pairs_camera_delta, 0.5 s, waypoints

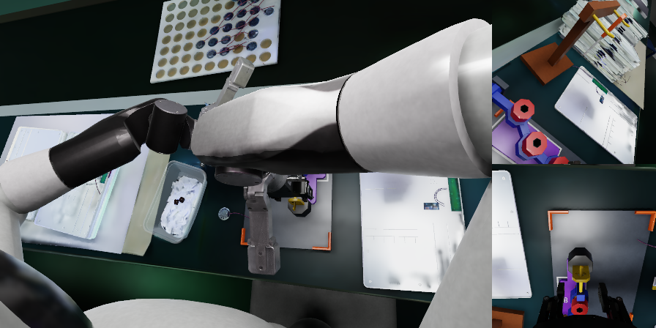R 84 59 662, 34 32 88, -93 2 36, 44. L 94 -13 707, 94 20 29, 16 50 -85, 0. Camera 773, -34 -31 -89

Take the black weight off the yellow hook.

R: position x=+14 y=+14 z=+36 rotation rx=-0.1 ry=+0.0 rz=+0.1 grip=-44 | L: position x=+8 y=+7 z=+23 rotation rx=+0.0 ry=-0.1 rz=-0.1
